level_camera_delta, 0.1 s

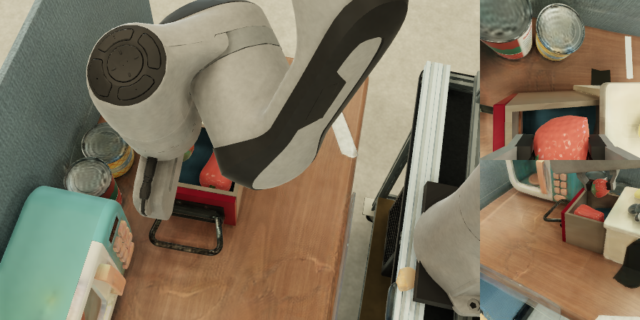R -80 679 358, 5 97 24, 18 -25 95, 37. Camera 796, 0 89 45, 100 0 0

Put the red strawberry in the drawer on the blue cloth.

R500516502499500500496
